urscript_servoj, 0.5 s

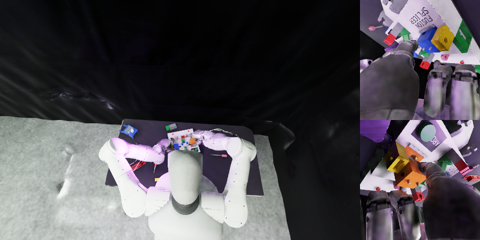R joints 114 -13 -65 81 -51 -19 4, 500 -54 86, -10 24 -96, -95 -30 2, 38, tips -42 -71 201, -38 -118 199, -18 -75 99, 1 -78 91, 19 -87 80. L joints 111 -40 -55 112 -57 -40 -32, 440 96 104, 16 -48 -86, 95 32 0, 49, tips -48 68 199, -47 126 200, -17 75 101, 3 76 93, 21 82 84. Camera -86 36 1324, 53 2 -85, 8 -100 2
servoj([1.9955, -0.2243, -1.1274, 1.4052, -0.8825, -0.3304, 0.0642]) # right
rq_move(152) # right
set_thumb([-0.042, -0.071, 0.201]) # right
set_index([-0.038, -0.118, 0.199]) # right
set_middle([-0.018, -0.075, 0.099]) # right
set_ring([0.001, -0.078, 0.091]) # right
set_little([0.019, -0.087, 0.080]) # right
servoj([1.9444, -0.7034, -0.9591, 1.9468, -0.9962, -0.6926, -0.5635]) # left
rq_move(123) # left
set_thumb([-0.048, 0.068, 0.199]) # left
set_index([-0.047, 0.126, 0.200]) # left
set_middle([-0.017, 0.075, 0.101]) # left
set_ring([0.003, 0.076, 0.093]) # left
set_little([0.021, 0.082, 0.084]) # left

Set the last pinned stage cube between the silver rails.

servoj([2.0117, -0.2351, -1.1373, 1.4477, -0.8921, -0.3530, 0.0444]) # right
rq_move(166) # right
set_index([-0.039, -0.118, 0.199]) # right
rq_move(116) # left
set_index([-0.046, 0.125, 0.200]) # left
